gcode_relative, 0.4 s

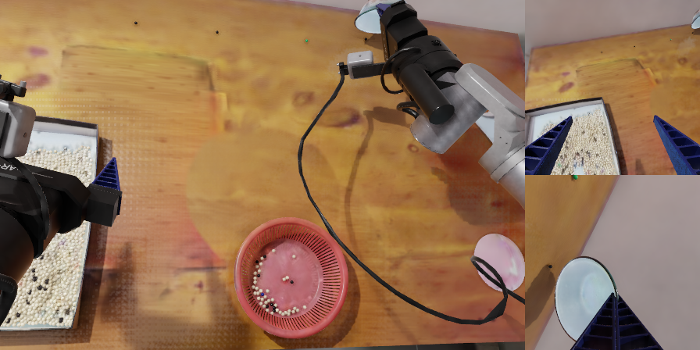R 670 -175 123, 90 13 -42, 31 48 82, 3. L 337 317 225, 77 -22 -59, -27 -96 0, 103. Camera 150 198 699, 31 -21 -93, -6 -98 20

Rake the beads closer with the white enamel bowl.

T1 G91 G1 X10.4 Y4.0 Z-5.8 A-2.9 B-1.9 C2.4 S0.0
